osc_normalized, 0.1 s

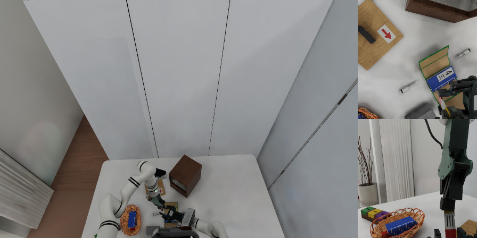R 305 79 119, 42 88 -20, 90 -43 0, 29. L 314 96 165, -25 -11 -96, -42 -88 21, 2. Camera -48 -35 1271, 69 -1 -72, -4 -100 -3

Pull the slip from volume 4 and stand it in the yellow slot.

[-0.011, -0.037, 0.006, 0.000, 0.000, 0.000, 0.02, -0.005, 0.014, -0.005, 0.002, 0.003, -0.001, 1.00]
